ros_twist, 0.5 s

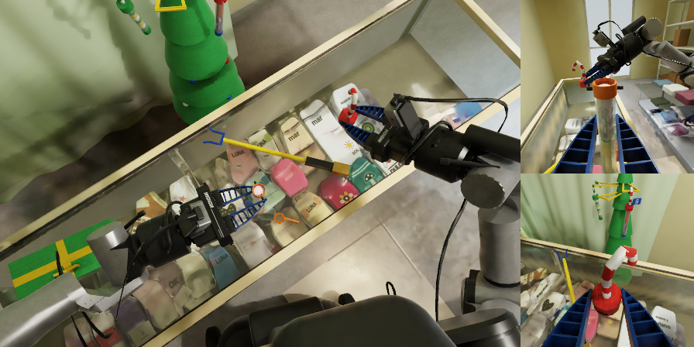R 438 -233 185, 71 55 -44, 61 -80 0, 37. L 319 1 218, 17 -98 -1, -98 -17 0, 22. Camera 186 31 910, 25 -6 -97, -25 -97 0

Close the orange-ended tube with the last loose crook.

right_twist: {linear: {x: -0.018, y: 0.193, z: 0.135}, angular: {x: 0.00, y: 0.00, z: 0.69}}
right_gripper: {position: 0.000}
left_twist: {linear: {x: 0.000, y: 0.000, z: 0.000}, angular: {x: 0.00, y: 0.00, z: 0.00}}
left_gripper: {position: 0.000}
